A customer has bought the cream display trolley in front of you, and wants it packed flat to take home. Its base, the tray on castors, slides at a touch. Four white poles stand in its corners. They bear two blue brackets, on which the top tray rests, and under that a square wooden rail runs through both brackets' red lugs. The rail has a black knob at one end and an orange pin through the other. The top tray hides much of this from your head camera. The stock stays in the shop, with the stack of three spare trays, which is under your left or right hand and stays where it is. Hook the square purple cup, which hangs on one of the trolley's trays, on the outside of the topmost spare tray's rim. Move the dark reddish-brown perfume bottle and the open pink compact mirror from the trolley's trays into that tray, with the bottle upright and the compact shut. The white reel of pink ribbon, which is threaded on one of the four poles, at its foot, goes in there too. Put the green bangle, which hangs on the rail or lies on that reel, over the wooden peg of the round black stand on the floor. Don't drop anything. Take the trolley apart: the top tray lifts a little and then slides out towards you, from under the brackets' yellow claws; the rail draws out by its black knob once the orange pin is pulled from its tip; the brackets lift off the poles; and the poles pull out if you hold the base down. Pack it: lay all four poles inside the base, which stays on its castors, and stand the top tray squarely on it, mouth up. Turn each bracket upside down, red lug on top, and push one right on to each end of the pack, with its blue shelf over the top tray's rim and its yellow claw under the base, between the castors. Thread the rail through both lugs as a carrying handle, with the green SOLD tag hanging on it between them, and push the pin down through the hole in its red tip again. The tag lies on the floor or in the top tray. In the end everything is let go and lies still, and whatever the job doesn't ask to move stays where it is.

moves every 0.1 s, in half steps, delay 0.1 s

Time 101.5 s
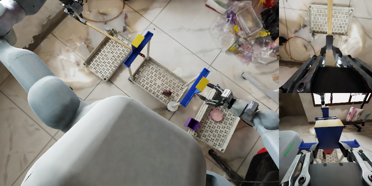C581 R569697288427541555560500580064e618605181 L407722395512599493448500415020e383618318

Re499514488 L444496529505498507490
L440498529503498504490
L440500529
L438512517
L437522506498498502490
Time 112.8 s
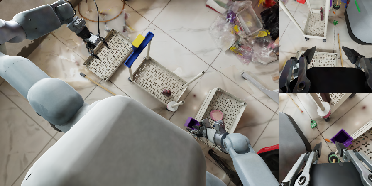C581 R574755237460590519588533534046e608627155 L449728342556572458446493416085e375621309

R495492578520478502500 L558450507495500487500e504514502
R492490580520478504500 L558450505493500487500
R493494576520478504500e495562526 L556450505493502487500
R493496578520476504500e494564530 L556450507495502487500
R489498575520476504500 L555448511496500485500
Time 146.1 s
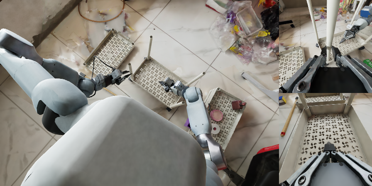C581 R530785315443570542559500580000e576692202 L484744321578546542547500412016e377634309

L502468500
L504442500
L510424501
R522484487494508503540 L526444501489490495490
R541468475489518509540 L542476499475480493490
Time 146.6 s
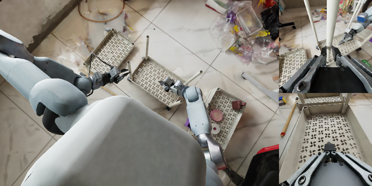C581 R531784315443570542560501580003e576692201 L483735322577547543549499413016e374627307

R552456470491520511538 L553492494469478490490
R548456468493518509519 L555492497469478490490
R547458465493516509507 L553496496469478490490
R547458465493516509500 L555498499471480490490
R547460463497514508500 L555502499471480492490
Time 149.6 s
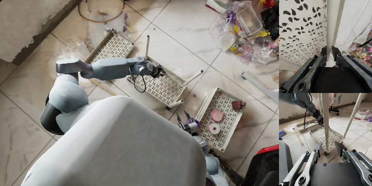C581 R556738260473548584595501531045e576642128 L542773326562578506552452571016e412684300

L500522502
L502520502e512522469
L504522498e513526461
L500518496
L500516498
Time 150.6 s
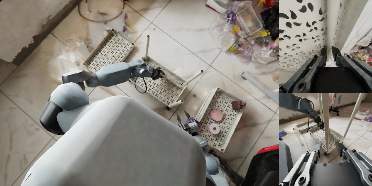C581 R556737260472547584595501531045e576642128 L542783326562578506552453571016e417692289

hold
L502498496
L502498496
L502498498
L502498498
L504498498
L504498497
L502498498
L504498498
L504498498
L504498498
L504498498
L504498498
L504498498
L504498498
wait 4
R489510523
R479518544498498500500
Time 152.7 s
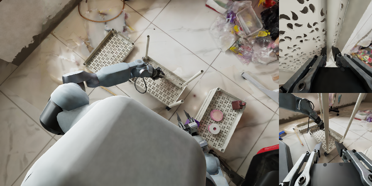C581 R556737260472547584595501531045e576644128 L542783326562578506552453571016e417692288

R475524559
R478526562
R486522547
R492516531 Le502508486
R496510516500500498460 Le502508484
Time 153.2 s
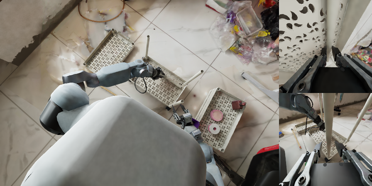C581 R551742272472548583595501532045e572657133 L542783326562578506552453571016e417692288

R497506508500500500460
R500504504500500500466 L496502498
R502504502500500500484 L496502498
R500504500500500500484 L497502496
R500504500498500500484 L496502498
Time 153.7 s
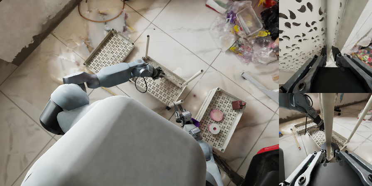C581 R550743274472547583595501532017e572659134 L543783326562578506552453571016e418693287

R500504500 L496502498
hold
R500488500
R500474500
R500446500
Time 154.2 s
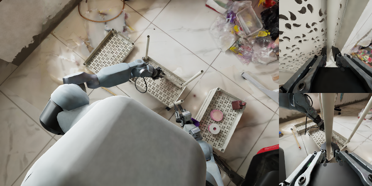C581 R550742273471549583595501532017e573658134 L542783326562578506552453571016e417693287

R500426502
R498448504
R495476511499508510490 L500500500500500500514
R494490517491520521490 L498502500500500500513
R491492523489524527490 L498502500500500500511
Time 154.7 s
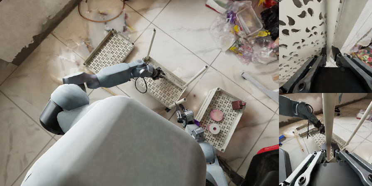C581 R550733274473550582596507528017e574653132 L543782326562578506552453571021e417693286

R493494523489524527490
R495496524489522525490 L492472501e489500491
R493498523491522523490 L486444500e475494491
R496498520494516515490 L494442501
R494502517494514517490 L494438501502502498518
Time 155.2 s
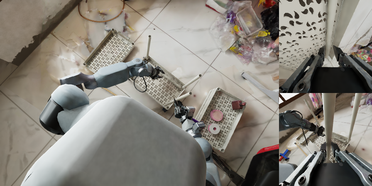C581 R549733278478553582595530506017e566661132 L540777326562579506552453571028e414692285

R495502522491518521490 L486434498504504500518
R496502516494514515490 L492446503504502500513
R494500519494516517490 L487454508516510502500
R493508523489522523490 L472456515528518505500
R490506531489524527490 L466456518531522508500e460474513
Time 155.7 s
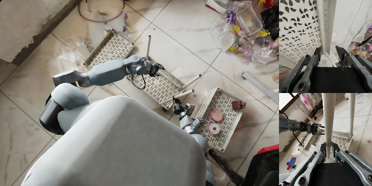C581 R548735282481556581588546489017e559668134 L536764329560579510557448564045e407688288

R490508531489524527490 L470458513531522508500e465474510
R492510533489524525490e478540530 L468464514531520508500
R490512533489522527490e492536533 L466466518531520508500
R490514533489522527490 L468470514531522508500
R490516535489524527490 L470474516531520510500
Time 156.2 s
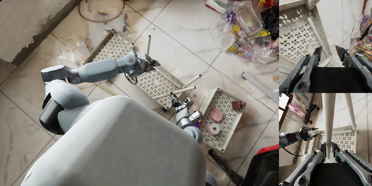C581 R545739289484561578570563465017e550678141 L526756335557579523571439536045e398681292

R487518537489524527490e487536541 L470476516531520510500
R489518537489522527490e505532541 L472476517531520510500
R490522535487522525490 L472478519531520510500
R487520537489524525490 L472480515531520510500
R485520539489524527490e488532547 L472480515531520510500
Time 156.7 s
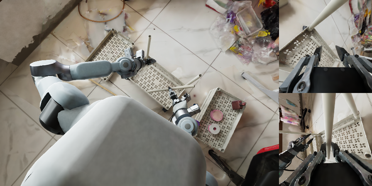C581 R542744297485566574544571445017e543688151 L518750341554576536580440505045e390672295

R487524539487524527490e504528549 L474482513531520510500e476476499
R489526539487522525490 L474484513531518512500e478480497
R485524539487524525490 L474486511531518512500
R487526537487526525490 L476484513531518512500
R487526537489526525490e496520548 L476486511531518512500
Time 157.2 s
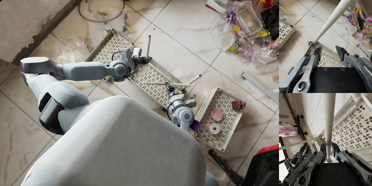C581 R538750306484571569513571430017e537695163 L511745347554568549584452474045e385665296

R490532535487526525490e513516546 L481484510531518510500
R486534533485524522490 L481486510531518512500
R482534534487526525490 L481488510531516512500
R484536534489528525490e497514544 L481486510531516512500
R490542529487528523490e513510540 L481490510531516514500
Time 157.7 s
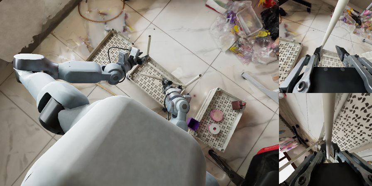C581 R534758314484575565479561424017e532700175 L506740351556558559582472449045e381660298

R490542529487526521490 L483490510531516514500
R484544528489528523490 L482492512531516512500
R487548525489530523490e491508537 L480494514531516514500
R496554514492520513490e524504521 L485502506517508508500
R501552506 L494504501e497504494
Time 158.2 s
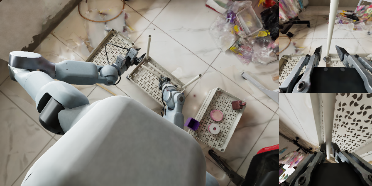C581 R531768320485577562449547428017e531702184 L503737354560547565575497434045e379656298

R498548498
R498528500e538500503
R498520502e550498504
R502520502
R498522500
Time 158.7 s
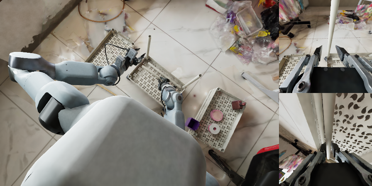C581 R532777321485578561448547428017e539702185 L502737354559546566575498434045e379656298

R498520500e532498506
R500516502e541498507
R502516500
R498516502
R498514502
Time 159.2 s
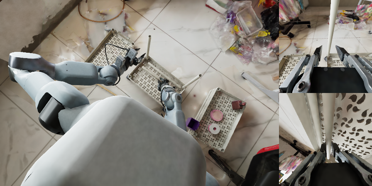C581 R532781320485578561448546428017e544702186 L502737354559546566575498434045e379656298

R498508502e521498507
Re524498505
hold
hold
hold
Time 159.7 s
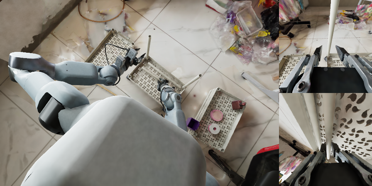C581 R531783320485578561449546428017e547701187 L502737354559546566575498434045e379657298

hold
L517510510502510502500
L534520520504518502500
L538522539504510502500
Re526496505 L535526543
Re532496506 L528518532
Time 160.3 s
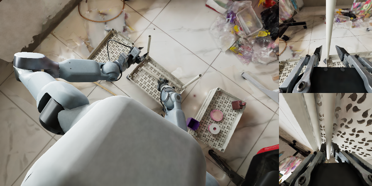C581 R531783320485578561448546428017e547701187 L508741358564547561569500428045e382660299

L517514524
L510508513500500500460
L507502507500500500460
L503500504500500500466
Re514498504 L502500502500500500485
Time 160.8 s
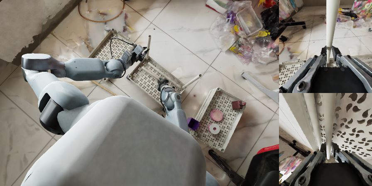C581 R531783321485578561449546428017e551701187 L512744362564547562570500428016e386664300

Re514498504 L500500500500500500485
L500500500500500500485
hold
hold
L500484500
L500470500
